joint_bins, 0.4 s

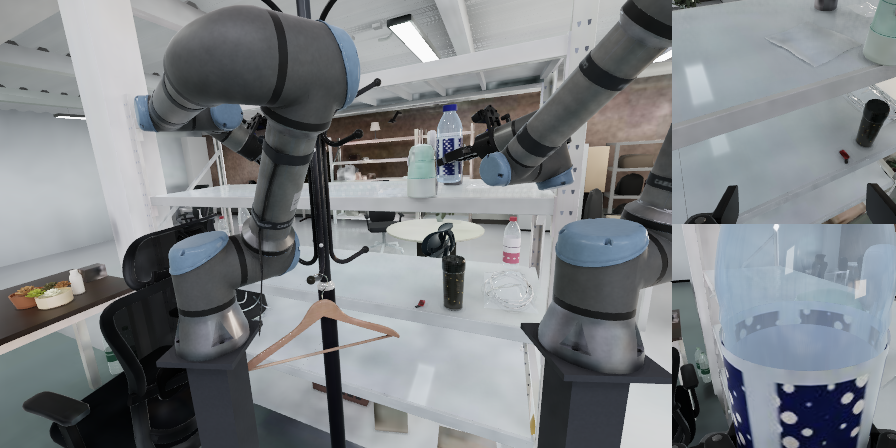R joints -66 -78 -143 22 112 -8, 446 -207 547, 65 70 -30, 73 -68 0, 70. L joints -45 -54 -128 -86 36 88, 423 295 550, 58 -57 -59, -70 -71 0, 87. Camera -565 -1 588, 97 14 -21, 13 -99 -7

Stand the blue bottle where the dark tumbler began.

118 125 130 129 128 128 88 128 128 128 128 128 128 255
